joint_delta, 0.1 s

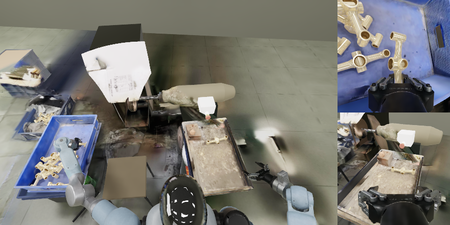R joints -127 53 108 122 50 -34 -51, 294 -450 721, 75 31 -58, 37 -93 -1, 104. L joints -1 -40 -6 -30 -122 39 -52, 638 700 547, 50 10 -86, 86 -21 47, 21. Camera -71 34 1744, 63 -3 -78, -8 -100 -2

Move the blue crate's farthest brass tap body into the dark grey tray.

L455522481461470511418479
